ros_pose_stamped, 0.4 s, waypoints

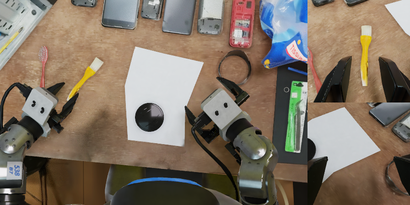R 203 -65 78, 61 51 -61, 67 -74 5, 81. L 213 217 46, 66 -50 -57, -60 -80 1, 34. Camera 168 3 878, 3 4 -100, 0 -100 -4
right_pose: {position: {x: 0.2032, y: -0.0653, z: 0.0784}, orientation: {x: -0.832, y: -0.335, z: -0.421, w: 0.137}}
right_gripper: {position: 0.0813}
left_pose: {position: {x: 0.2127, y: 0.2166, z: 0.0459}, orientation: {x: 0.841, y: -0.277, z: 0.440, w: 0.150}}
left_gripper: {position: 0.0336}

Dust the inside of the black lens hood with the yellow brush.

right_pose: {position: {x: 0.2273, y: -0.1298, z: 0.0662}, orientation: {x: -0.864, y: -0.114, z: -0.486, w: 0.061}}
right_gripper: {position: 0.0816}
left_gripper: {position: 0.0340}
